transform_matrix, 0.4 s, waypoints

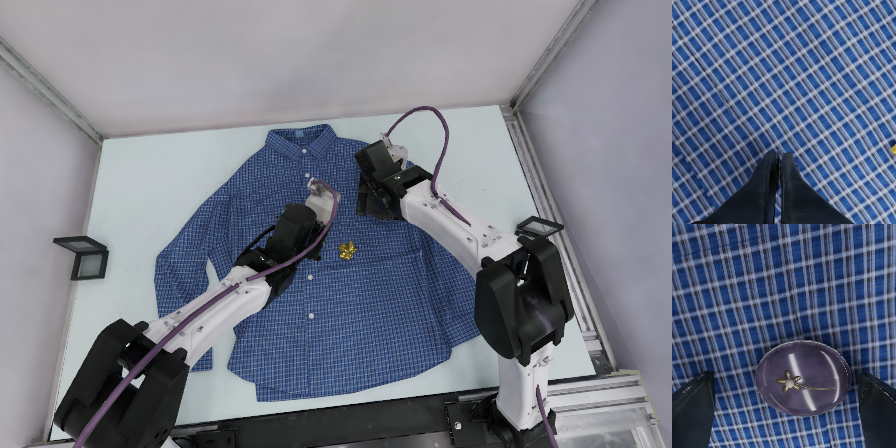R 460 -137 26, 42 -9 -90, -23 -97 -1, 62. L 413 14 39, 63 -42 -66, -57 -82 -2, 0. Camera 149 0 754, 37 -4 -93, -10 -99 0
right matrix: 0.877 -0.227 0.425 0.460 -0.208 -0.974 -0.090 -0.137 0.434 -0.010 -0.901 0.026; gripper: 0.062
left matrix: 0.533 -0.567 0.629 0.413 -0.382 -0.824 -0.419 0.014 0.755 -0.017 -0.655 0.039; gripper: 0.000

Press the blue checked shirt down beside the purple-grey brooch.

right matrix: 0.869 -0.244 0.430 0.460 -0.211 -0.970 -0.122 -0.144 0.447 0.016 -0.894 0.022; gripper: 0.061
left matrix: 0.532 -0.580 0.616 0.408 -0.382 -0.814 -0.437 0.013 0.755 -0.003 -0.655 0.026
